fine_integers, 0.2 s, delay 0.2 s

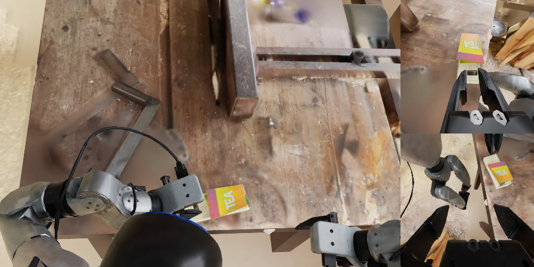R 189 -202 102, -16 64 -75, 97 22 -1, 82. L 224 4 54, 42 -62 -66, -82 -57 1, 17. Camera -19 -10 857, 44 5 -89, 29 -95 9
18933,-20192,10235,-15677,-19622,-5762,8178,22362,381,5440,22643,-11828,10100,1718

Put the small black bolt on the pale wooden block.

18943,-20175,10245,-15650,-19631,-5784,8220,22721,334,5711,22645,-11691,10319,43
